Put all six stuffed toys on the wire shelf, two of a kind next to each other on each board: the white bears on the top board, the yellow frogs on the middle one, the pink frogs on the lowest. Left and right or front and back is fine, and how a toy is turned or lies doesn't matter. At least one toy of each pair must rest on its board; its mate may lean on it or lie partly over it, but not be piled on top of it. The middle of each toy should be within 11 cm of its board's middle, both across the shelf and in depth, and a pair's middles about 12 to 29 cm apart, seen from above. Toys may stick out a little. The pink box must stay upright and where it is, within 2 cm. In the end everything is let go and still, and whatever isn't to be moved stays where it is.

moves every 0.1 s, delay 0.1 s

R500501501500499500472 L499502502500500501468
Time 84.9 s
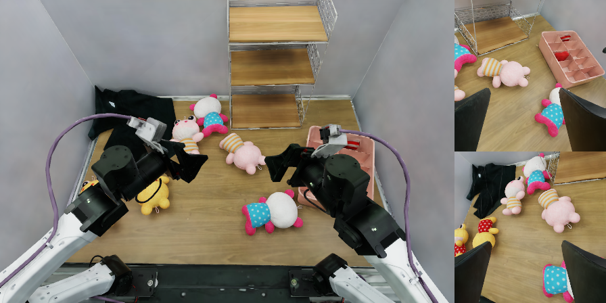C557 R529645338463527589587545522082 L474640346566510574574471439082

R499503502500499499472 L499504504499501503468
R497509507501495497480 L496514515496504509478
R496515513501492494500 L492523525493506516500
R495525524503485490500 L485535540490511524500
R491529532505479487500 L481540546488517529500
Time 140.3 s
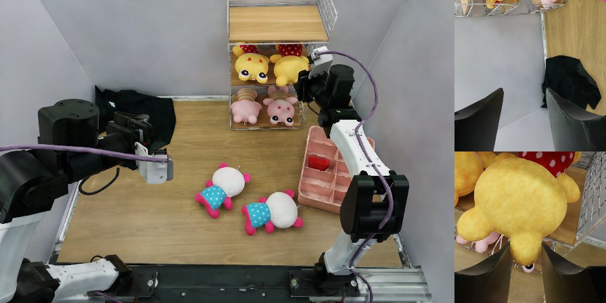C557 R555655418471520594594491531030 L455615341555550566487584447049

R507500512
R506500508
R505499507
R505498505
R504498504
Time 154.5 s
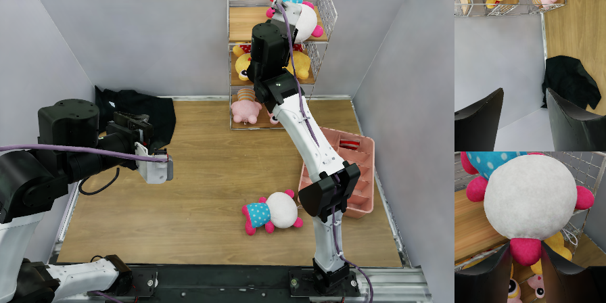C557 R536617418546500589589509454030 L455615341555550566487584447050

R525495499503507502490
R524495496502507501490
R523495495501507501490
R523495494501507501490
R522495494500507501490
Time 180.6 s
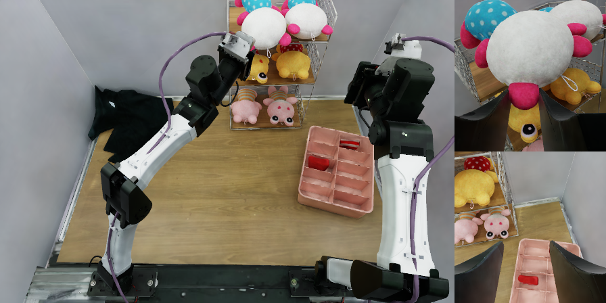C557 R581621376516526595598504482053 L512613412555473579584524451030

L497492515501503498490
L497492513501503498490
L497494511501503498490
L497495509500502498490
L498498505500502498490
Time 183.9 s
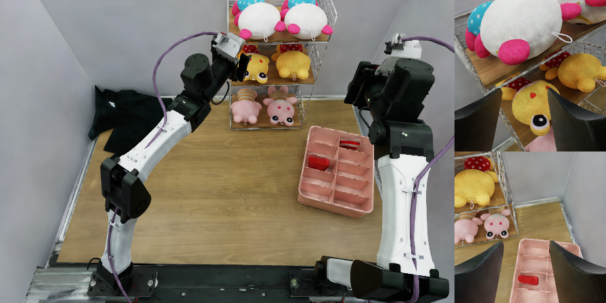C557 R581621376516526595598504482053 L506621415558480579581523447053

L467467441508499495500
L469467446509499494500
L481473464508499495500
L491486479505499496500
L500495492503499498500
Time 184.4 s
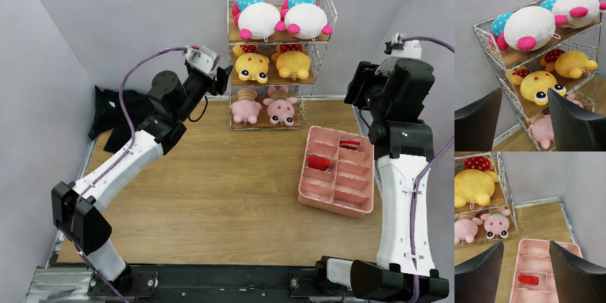C557 R581621376516526595598504482053 L493612396556473578582522448053

L504502498
L504501498
L504498498
L504498498
L504498498
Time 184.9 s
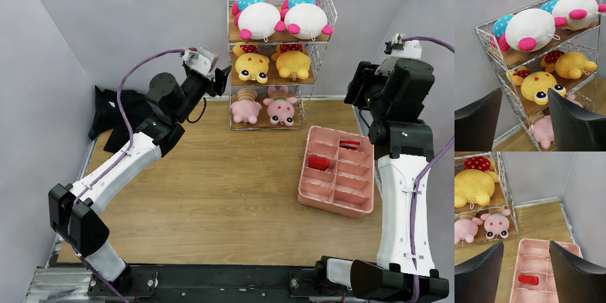C557 R581621376516526595598504482053 L493612396556473578582522448053

L503498498
hold
hold
hold
hold
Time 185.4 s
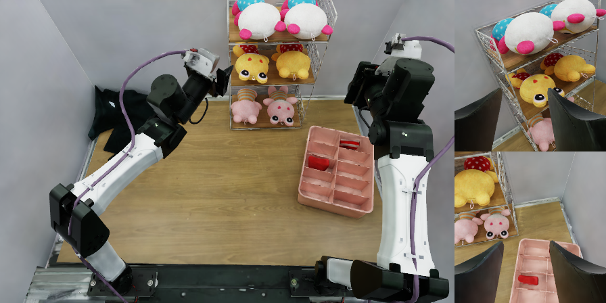C557 R581621376516526595598504482053 L494612396556471578583522449053

hold
hold
L501502501
L501502501
hold
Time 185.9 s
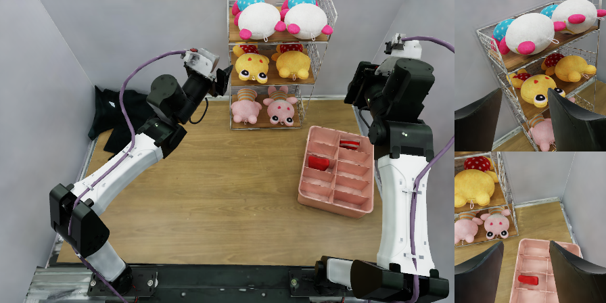C557 R581621376516526595598504482053 L494612396555471578583522449053

hold
L501502501
hold
hold
hold
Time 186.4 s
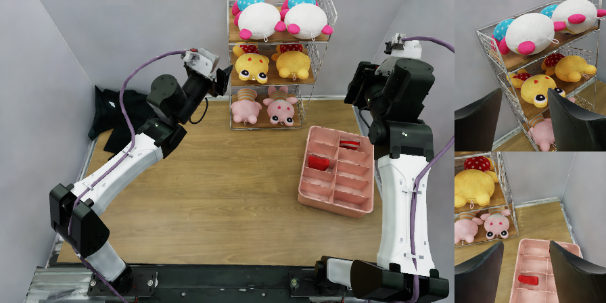C557 R581621376516526595598504482053 L494612396555471578583522449053

hold
hold
hold
hold
hold
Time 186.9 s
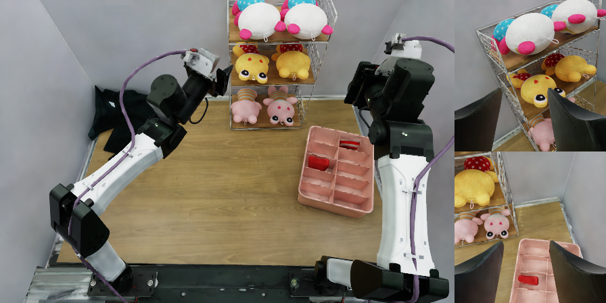C557 R581621376516526595598504482053 L494612396555471578583522449053

done
